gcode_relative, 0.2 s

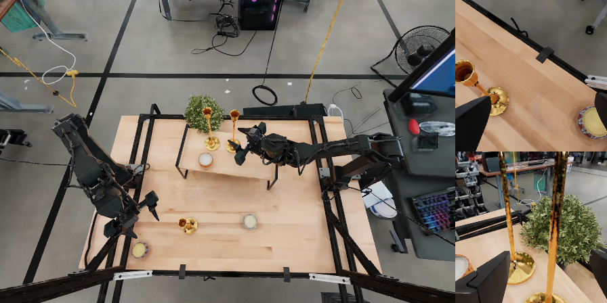R 123 -14 252, 56 79 -24, 81 -58 1, 60. L -207 285 211, -53 -45 -72, -65 76 0, 79. Camera -252 7 928, 42 1 -91, 2 -100 0

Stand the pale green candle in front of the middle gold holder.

T1 G91 G1 X-5.5 Y-7.8 Z6.6 A-0.1 B0.5 C0.3 S79.8
T2 G91 G1 X0.0 Y0.0 Z0.0 A0.0 B0.0 C0.0 S79.8
